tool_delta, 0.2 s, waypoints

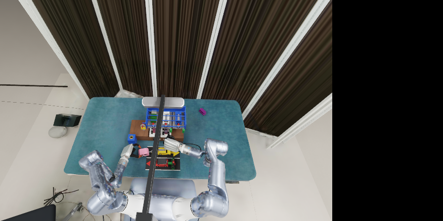R 33 1123 520, 0 83 55, -100 -1 2, 27, tips -21 97 107, -39 120 132, -34 77 77, -48 82 64, -65 80 58. L -187 1216 468, 80 59 13, -16 0 99, 56, tips -4 90 126, 11 134 149, 13 82 72, 32 78 72, 49 80 66. Camera 1273, 0 82 57, 100 0 0

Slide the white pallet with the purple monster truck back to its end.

R504529539500501500505t500500499i500499500 L500500501501500501505t500501499i500500500
